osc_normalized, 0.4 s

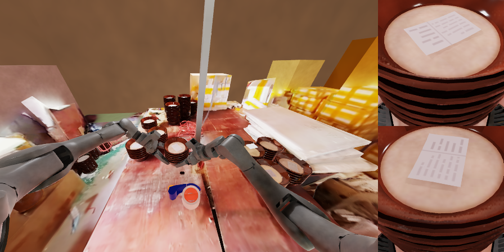R 539 58 86, 43 54 -73, 78 -62 0, 120. L 570 157 91, 4 -69 -72, -100 -5 0, 120. Base. Camera 43 23 643, 86 -1 -51, 0 -100 0

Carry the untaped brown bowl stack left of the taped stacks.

[-0.002, -0.012, -0.011, -0.015, 0.003, -0.001, -0.98, 0.004, 0.010, -0.008, 0.005, 0.000, 0.005, -0.98, 0.001, 0.001, -0.009]
